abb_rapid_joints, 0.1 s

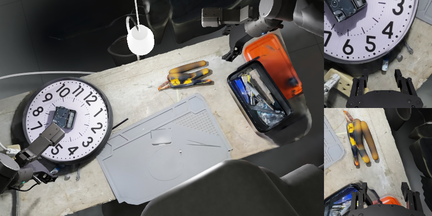R joints 70 65 -105 -85 44 25 33, 401 -318 118, 17 29 -94, 87 -49 0, 66. L joints -80 57 130 -95 -52 28 -18, 331 275 67, 7 -18 -98, -93 -38 1, 52. Camera 106 35 1243, 19 -10 -98, -46 -89 0
T_ROB_R: MoveAbsJ [69.6,65.3,-105.2,-85.1,43.6,25.3,32.7], vmax, fine, tool0;
T_ROB_R: g_MoveTo 65.5;
T_ROB_L: MoveAbsJ [-80.2,57.4,129.9,-95.3,-51.6,28.1,-17.9], vmax, fine, tool0;
T_ROB_L: g_MoveTo 52.5;

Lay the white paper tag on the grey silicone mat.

T_ROB_R: g_MoveTo 65.8;
T_ROB_L: MoveAbsJ [-79.9,59.0,130.3,-96.0,-49.8,26.6,-18.5], vmax, fine, tool0;
T_ROB_L: g_MoveTo 52.9;
